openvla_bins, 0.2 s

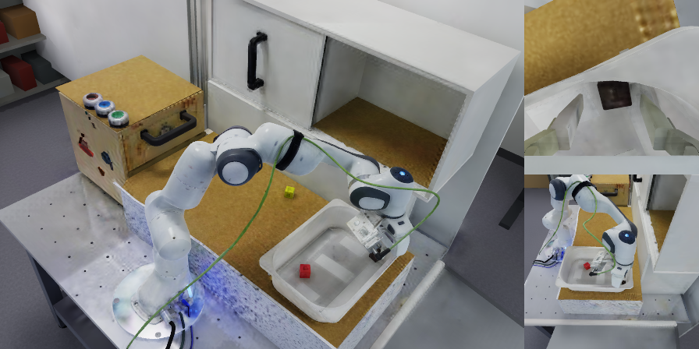R 371 247 1525, -7 76 65, 41 62 -67, 61. Camera 1202, 6 -76 -65

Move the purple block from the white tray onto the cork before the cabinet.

128 131 131 128 128 128 194
